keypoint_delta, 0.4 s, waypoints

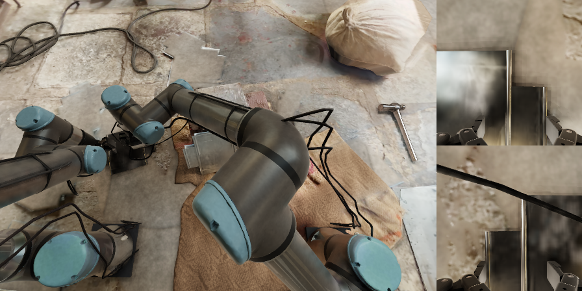R -318 770 327, -8 100 -4, -95 -9 -31, 78. L -470 764 276, 10 99 3, -94 10 -31, 78. Camera 780, -1 93 38, 100 1 0

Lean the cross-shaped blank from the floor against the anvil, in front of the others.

R508478487494500501503499503 L513482496503500502495501498
